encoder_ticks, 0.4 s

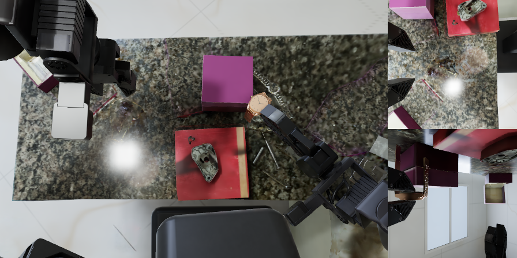R joints 72 -92 -15 -146 42 27 -33, 332 -112 105, 73 68 1, -1 0 100, 15. L joints 36 131 52 -108 23 -45 -82, 356 186 216, 0 0 -100, 3 100 0, 43. Camera 152 8 886, 19 4 -98, 0 -100 -4
2869,1004,1874,382,2524,2353,1669,15,2461,3537,2644,822,2314,1540,1113,43

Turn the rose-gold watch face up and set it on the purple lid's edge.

2879,970,1872,379,2501,2379,1654,0,2461,3537,2644,822,2314,1540,1113,44
